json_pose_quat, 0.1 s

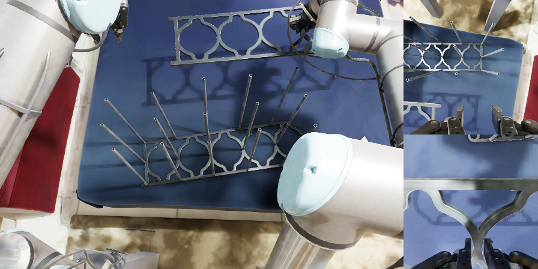R 802 -248 367, 35 7 -93, -19 98 0, 21. L 543 236 604, 0 0 -100, -25 97 0, 42. Camera 157 -40 1104, 34 9 -94, 11 -99 -5
{"right": {"position": [0.802, -0.248, 0.367], "rotation": [0.182, -0.093, 0.979, 0.017], "gripper": 0.021}, "left": {"position": [0.543, 0.236, 0.604], "rotation": [0.002, -0.127, 0.992, 0.001], "gripper": 0.042}}

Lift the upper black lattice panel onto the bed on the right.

{"right": {"position": [0.834, -0.316, 0.251], "rotation": [0.186, -0.075, 0.980, 0.014], "gripper": 0.000}}
